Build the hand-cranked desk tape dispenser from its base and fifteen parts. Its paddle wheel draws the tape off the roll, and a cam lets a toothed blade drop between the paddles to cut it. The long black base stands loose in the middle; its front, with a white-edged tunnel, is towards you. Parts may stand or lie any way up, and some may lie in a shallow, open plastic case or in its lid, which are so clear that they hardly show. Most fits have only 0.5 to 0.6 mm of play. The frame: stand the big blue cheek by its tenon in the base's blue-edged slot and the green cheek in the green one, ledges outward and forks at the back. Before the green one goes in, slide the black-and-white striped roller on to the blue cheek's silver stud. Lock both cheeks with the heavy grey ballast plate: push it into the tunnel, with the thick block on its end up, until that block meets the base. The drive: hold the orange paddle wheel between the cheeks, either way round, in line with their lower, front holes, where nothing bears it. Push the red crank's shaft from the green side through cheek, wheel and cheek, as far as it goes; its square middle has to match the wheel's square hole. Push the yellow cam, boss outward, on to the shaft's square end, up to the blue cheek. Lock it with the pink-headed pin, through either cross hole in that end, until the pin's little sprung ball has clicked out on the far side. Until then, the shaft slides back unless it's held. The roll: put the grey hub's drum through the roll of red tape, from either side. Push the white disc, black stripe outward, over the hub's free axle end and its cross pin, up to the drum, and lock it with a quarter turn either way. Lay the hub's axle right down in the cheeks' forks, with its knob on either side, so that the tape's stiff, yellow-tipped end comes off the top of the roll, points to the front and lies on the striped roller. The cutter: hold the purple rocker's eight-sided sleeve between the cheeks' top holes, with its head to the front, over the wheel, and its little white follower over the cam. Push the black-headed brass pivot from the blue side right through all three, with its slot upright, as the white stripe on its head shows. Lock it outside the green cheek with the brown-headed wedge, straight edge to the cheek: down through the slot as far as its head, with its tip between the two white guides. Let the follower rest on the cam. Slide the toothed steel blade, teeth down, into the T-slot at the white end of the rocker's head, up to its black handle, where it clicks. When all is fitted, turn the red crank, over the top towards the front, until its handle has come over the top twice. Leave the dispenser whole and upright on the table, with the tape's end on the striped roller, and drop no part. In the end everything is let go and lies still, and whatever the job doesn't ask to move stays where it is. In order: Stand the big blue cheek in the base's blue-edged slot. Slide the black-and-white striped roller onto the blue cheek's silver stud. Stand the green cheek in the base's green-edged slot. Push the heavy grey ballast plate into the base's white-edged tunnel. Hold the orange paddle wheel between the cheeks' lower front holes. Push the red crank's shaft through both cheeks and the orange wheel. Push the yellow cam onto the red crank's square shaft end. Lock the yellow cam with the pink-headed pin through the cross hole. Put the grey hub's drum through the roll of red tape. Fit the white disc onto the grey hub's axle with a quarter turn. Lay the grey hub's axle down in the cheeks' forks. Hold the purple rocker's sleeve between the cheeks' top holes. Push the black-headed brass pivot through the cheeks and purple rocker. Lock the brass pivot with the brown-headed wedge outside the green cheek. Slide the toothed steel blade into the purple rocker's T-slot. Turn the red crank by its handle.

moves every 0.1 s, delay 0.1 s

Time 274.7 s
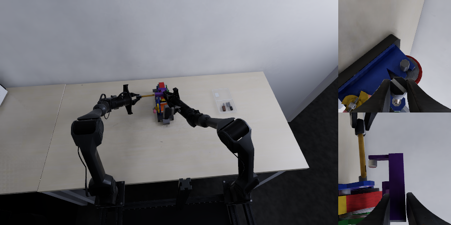C557 R490700416436514575507403525016 L451718423555554564489429570019

R505512501
R506511502
R506510502
R506509502
